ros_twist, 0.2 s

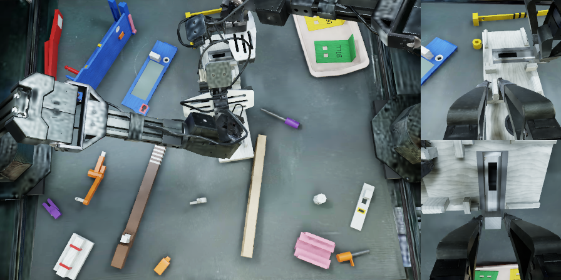R 223 -75 46, -1 -2 -100, 99 11 -1, 22. L 153 -6 54, 86 10 -50, 12 -99 0, 8. Camera -199 8 874, 24 0 -97, -4 -100 -1

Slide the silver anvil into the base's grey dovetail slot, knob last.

right_twist: {linear: {x: -0.001, y: -0.001, z: -0.005}, angular: {x: 0.01, y: 0.00, z: 0.02}}
right_gripper: {position: 0.042}
left_twist: {linear: {x: 0.000, y: 0.000, z: 0.000}, angular: {x: 0.00, y: 0.00, z: 0.00}}
left_gripper: {position: 0.000}
